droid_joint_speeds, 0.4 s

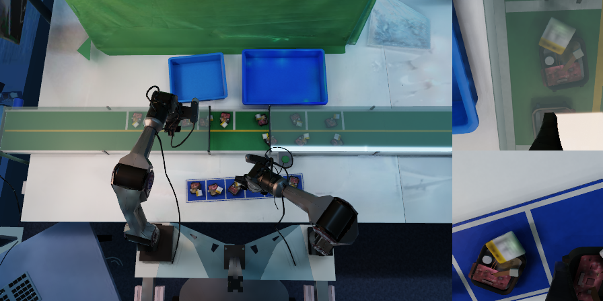R joints 53 95 -55 0 53 66, 173 -71 55, -1 -1 -100, -22 -98 1, 42. L joints -13 113 -90 0 68 80, 399 215 94, 5 0 -100, -100 4 -5, 52. Camera 13 2 1231, 24 3 -97, 2 -100 -2

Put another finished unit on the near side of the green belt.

[-0.23, 0.24, -0.73, 0.02, 0.39, -0.24, 0.91, 0.00, 0.00, 0.00, 0.00, 0.00, 0.00, 0.48]
